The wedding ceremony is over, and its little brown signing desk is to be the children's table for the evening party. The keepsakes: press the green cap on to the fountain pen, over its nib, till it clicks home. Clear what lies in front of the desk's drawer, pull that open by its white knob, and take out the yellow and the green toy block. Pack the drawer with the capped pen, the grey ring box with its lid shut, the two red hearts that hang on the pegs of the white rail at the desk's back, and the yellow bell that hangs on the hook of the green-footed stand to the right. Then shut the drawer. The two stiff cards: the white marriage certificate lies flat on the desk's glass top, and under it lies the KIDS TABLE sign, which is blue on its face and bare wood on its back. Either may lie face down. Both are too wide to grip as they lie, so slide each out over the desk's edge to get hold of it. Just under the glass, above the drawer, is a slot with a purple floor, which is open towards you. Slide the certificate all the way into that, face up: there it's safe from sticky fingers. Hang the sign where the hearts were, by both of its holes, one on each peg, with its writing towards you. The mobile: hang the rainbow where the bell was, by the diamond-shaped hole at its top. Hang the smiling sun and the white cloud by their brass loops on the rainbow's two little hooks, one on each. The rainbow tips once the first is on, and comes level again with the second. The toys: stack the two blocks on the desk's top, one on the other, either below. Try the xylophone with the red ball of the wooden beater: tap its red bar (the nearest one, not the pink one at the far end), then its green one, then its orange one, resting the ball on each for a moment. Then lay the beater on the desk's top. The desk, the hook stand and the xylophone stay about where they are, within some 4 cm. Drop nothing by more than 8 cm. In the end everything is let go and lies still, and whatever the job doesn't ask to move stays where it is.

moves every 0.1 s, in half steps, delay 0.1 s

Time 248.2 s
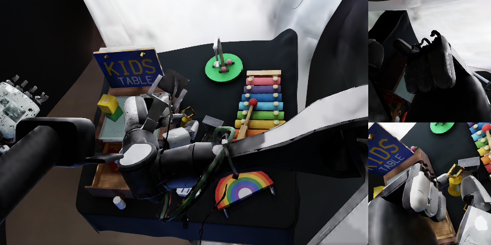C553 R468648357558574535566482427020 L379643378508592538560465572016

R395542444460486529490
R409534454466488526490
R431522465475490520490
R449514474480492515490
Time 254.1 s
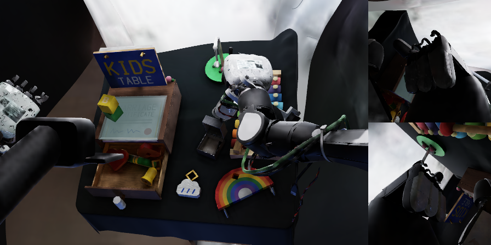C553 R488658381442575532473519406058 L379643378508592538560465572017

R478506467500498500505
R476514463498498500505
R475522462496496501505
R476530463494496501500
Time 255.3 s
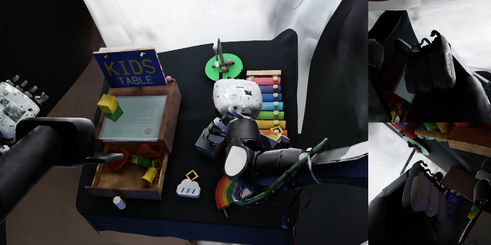C553 R482663372442574534472521406059 L379643378508592538560465572017

R492512489
R492512489
R492512489
R491502471490490502505
R488490451483482505505
R503486418470464501505
R518480400464450494505
R537478407473442482505
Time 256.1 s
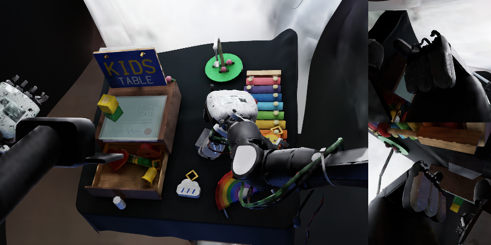C553 R478665359437578508492504400059 L379643378508592538560465572017

R543476420486438476505
R527486445494448479505
R508492464498458486505
R482504477497432482506
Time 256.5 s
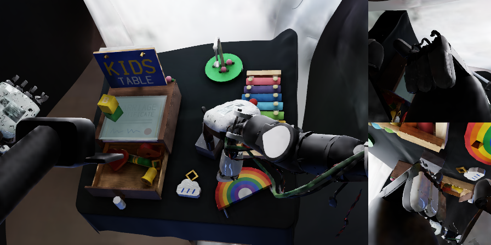C553 R483663344452585477531492405060 L379643378508592538560465572017

R466514479494404477506
R463506533498410478505
R461494580503426483505
R472494602519450483505
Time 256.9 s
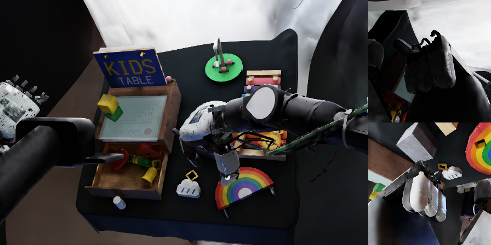C553 R479664343486589457575481437061 L379643378508592538560465572017

R482498598530468485505
R495508568528482487505
R507514539522494488505
R505510519513498494500
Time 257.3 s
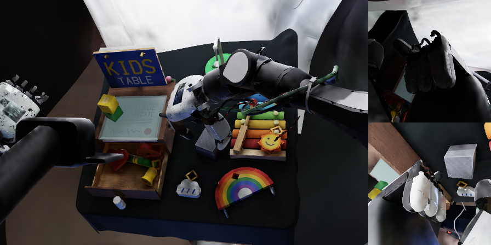C553 R477664360504596473585483450061 L379643378508592538560465572017

R504502510
hold
hold
hold
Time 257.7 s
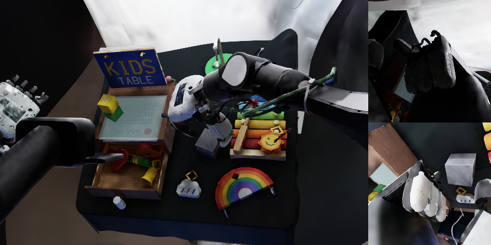C553 R478665362506597477585483451061 L379643378508592538560465572017

R503514504
R505530503
R504540501
R502538502
R500526502500504500489
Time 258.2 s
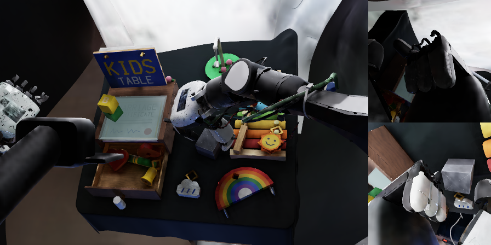C553 R478670362506597478586483451061 L379643378508592538560465572017

R500516500500502500489
R500506502500502500460
R500502502500502500460
R502500502500500500460
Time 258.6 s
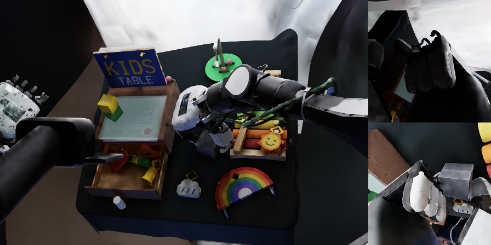C553 R478673362506597477585483450046 L379643378508592538560465572017

R502500502500500500460
R503500504500502500460
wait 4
R500470498
R499440494
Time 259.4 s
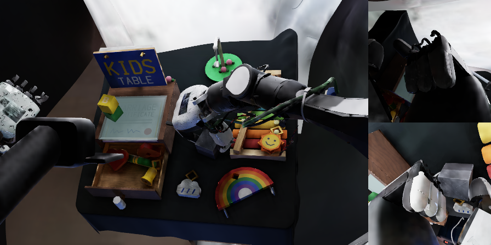C553 R478673362506597476585483449046 L379643378508592538560465572017

R486442450494502513490
R472456405488508526490
R467462376489502522490
R469460373500492512490
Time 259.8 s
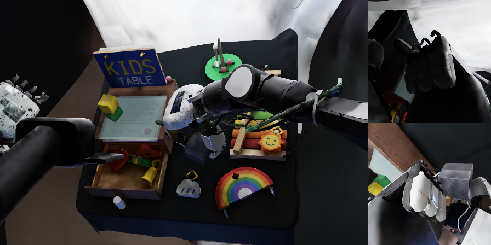C553 R473664351495596472585489448046 L379643378508592538560465572017

R444448392512478508490
R421442406515468506490
R393448457514458502490
R372456497510450498490
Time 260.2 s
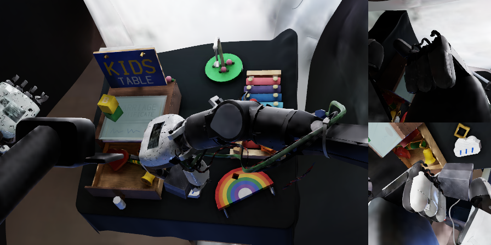C553 R463655332495597475592494460046 L379643378508592538560465572017

R363478539511450492490
R364498561510452488490
R382524556506460485490
R399542541502468486490
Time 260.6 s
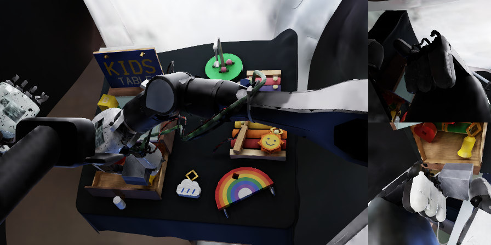C553 R442653341508598483599490488046 L379643378508592538560465572017

R426546520498478490490
R446542507495486493490
R471526497495492495490
R485510496
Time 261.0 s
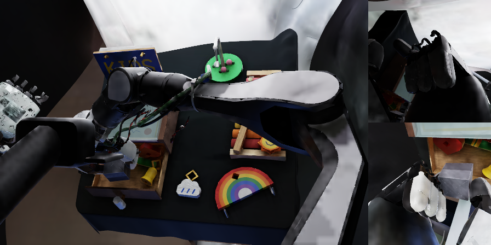C553 R430660346517597484599483501046 L379643378508592538560465572017

R493502497
hold
hold
hold
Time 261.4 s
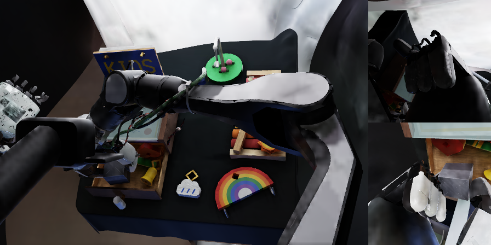C553 R429661346518597483598482502046 L379643378508592538560465572017

R497500496502508500490
R497502494504516497490
R497506492506516497490
R498512488506516497490
R499524492504510499490
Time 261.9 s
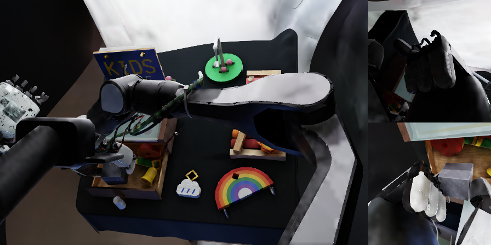C553 R428662345518597483598480491046 L379643378508592538560465572017

R502536498
R504528497500500500520
R502512498498502500520
R502502498500500500515
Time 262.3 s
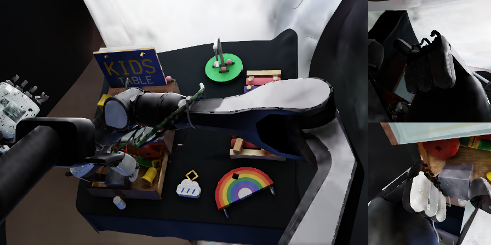C553 R429667344518597484597480489047 L379643378508592538560465572017

R500498502500500500510
R500498502500500500507
R500500500500500500506
R502500500500500500505
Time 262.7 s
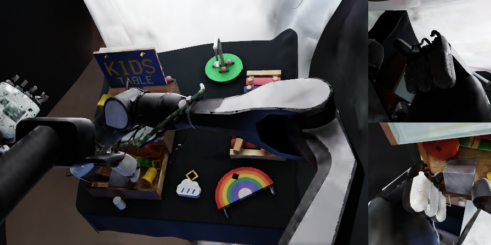C553 R429667344518597484597480489053 L379643378508592538560465572017

R502500500500500500505
R502472500500500500505
R500442500500500500505
R496438490514476512496
R494450475526454522500
R497476448527452526481
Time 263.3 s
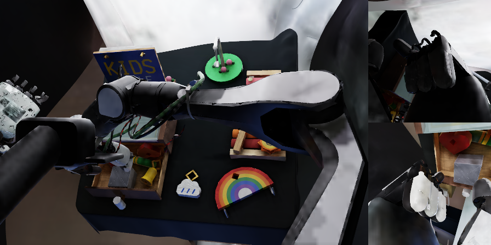C553 R427657345514599494599486499054 L379643378508592538560465572017

R503498435529456526482
R504514428529458526468
R504518426530460523477
R505530430528466522473
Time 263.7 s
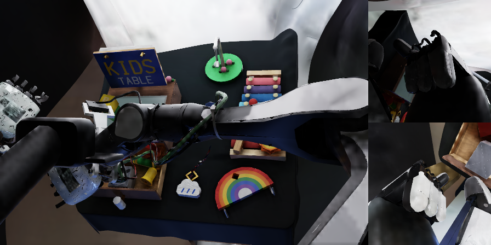C553 R425656333493597521595500532025 L379643378508592538560465572017

R505538432526468522483
R509550444525470518494
R511558454525474514500
R510554474524480512500
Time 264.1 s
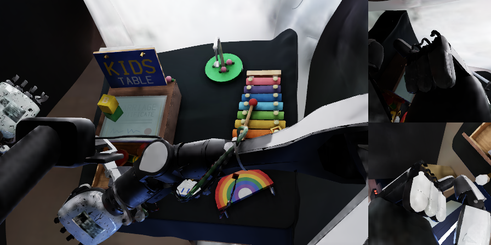C553 R424662323470587540583504556000 L379643378508592538560465572017

R508550487522484511500
R508538497515488508500
R507530503511494504500
R502516502505496503500
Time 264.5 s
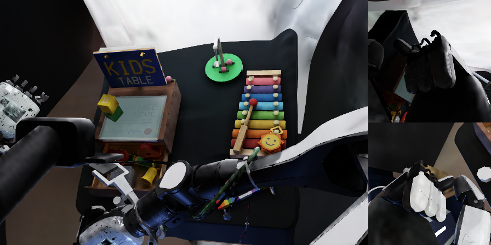C553 R425670320459577549576500565000 L379643378508592538560465572017

R499508496
hold
hold
hold
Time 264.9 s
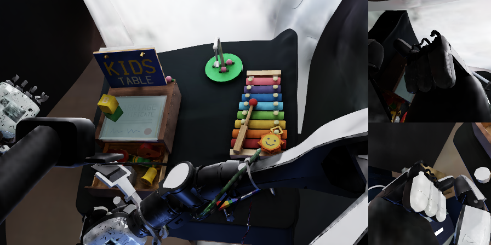C553 R425671321457576549575500566000 L379643378508592538560465572017

R502498512
R504496526
R506496536
R506496537
R506498536
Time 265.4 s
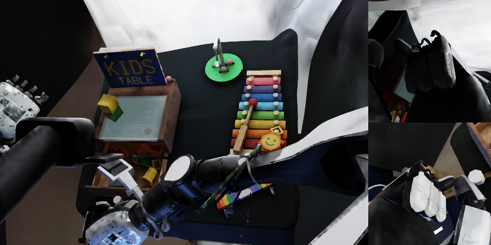C553 R426671323456577547574501567000 L379643378508592538560465572017

R507498539
R507498539
R506500537
R504500526
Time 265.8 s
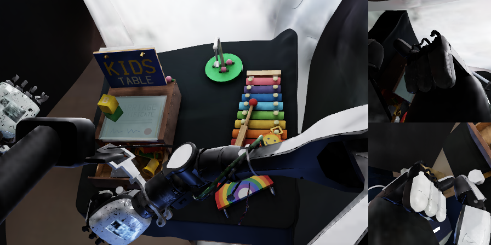C553 R427671329456577547574501567000 L379643378508592538560465572017

R503500516
R501500508
R501500506
R501500506
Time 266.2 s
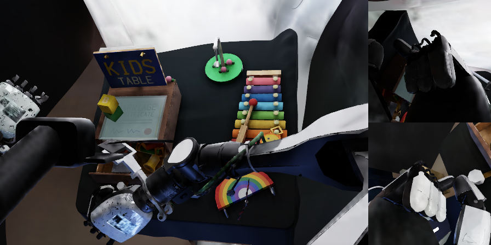C553 R427671331456577547574501567000 L379643378508592538560465572017

R501498506
R501500506
R501500506
R501500504
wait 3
R504500526
R509498551
